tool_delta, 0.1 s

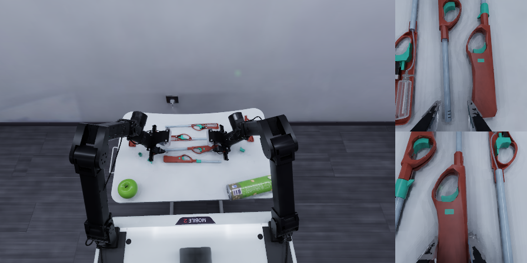R 58 982 474, -71 71 -4, -6 -1 100, 30. L -152 951 457, 62 78 1, -1 1 -100, 26. Camera 996, -1 87 50, 100 1 0

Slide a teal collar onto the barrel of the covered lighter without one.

R500500500500500500486 L478512479495483515501
